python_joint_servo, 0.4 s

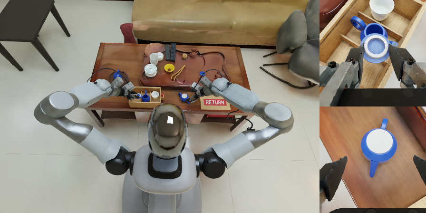R joints -109 -37 65 102 85 -27 -28, 516 -169 78, 26 48 -84, 86 -51 -2, 85. L joints 87 49 -32 -108 -101 2 31, 485 197 113, 32 -56 -76, -85 -53 3, 32. Camera -157 22 1176, 47 1 -88, 4 -100 1
right.servo_j([-1.901, -0.647, 1.136, 1.773, 1.484, -0.471, -0.480])
right.gripper.move(0.085)
left.servo_j([1.521, 0.851, -0.553, -1.879, -1.764, 0.027, 0.546])
left.gripper.move(0.032)

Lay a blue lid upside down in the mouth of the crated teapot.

right.servo_j([-1.897, -0.649, 1.132, 1.774, 1.487, -0.468, -0.479])
left.servo_j([1.541, 0.864, -0.576, -1.873, -1.779, 0.030, 0.534])
left.gripper.move(0.022)
